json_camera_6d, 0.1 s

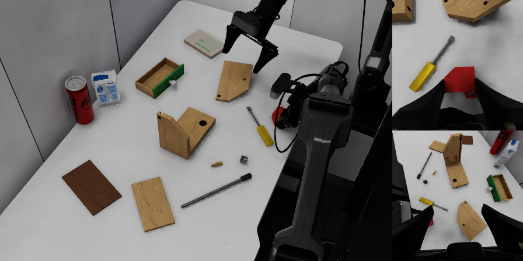R 121 -192 1282, -45 83 32, -69 -55 47, 100. L 250 -38 1336, -36 39 85, 55 -64 53, 61. Camera 1023, 0 -64 -77
{"right": {"position": [0.121, -0.192, 1.282], "rotation": [-0.568, 0.010, -0.823, -0.690, -0.551, 0.470], "gripper": 0.100}, "left": {"position": [0.250, -0.038, 1.336], "rotation": [-0.754, -0.656, -0.017, 0.549, -0.645, 0.532], "gripper": 0.061}}

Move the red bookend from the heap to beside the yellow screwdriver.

{"right": {"position": [0.121, -0.192, 1.282], "rotation": [-0.568, 0.010, -0.823, -0.690, -0.551, 0.470], "gripper": 0.100}, "left": {"position": [0.247, -0.039, 1.335], "rotation": [-0.754, -0.657, -0.022, 0.550, -0.649, 0.525], "gripper": 0.050}}
